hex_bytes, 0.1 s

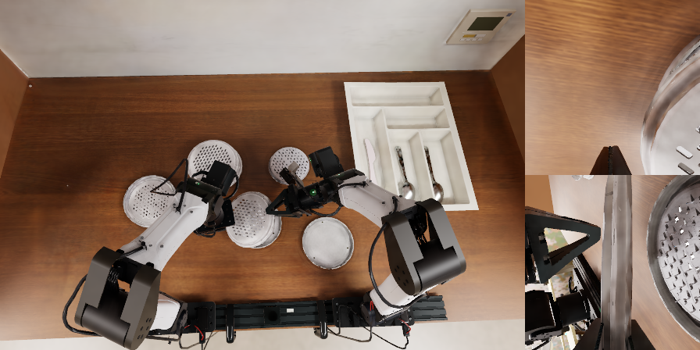R 39 824 217, -87 44 -22, 44 90 5, 12. L -103 864 190, 4 100 -2, 98 -4 21, 0. Camera 931, 2 93 36, 100 -2 0

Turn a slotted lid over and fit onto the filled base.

7FC8028038007F7802FFF800800800800800800FFF
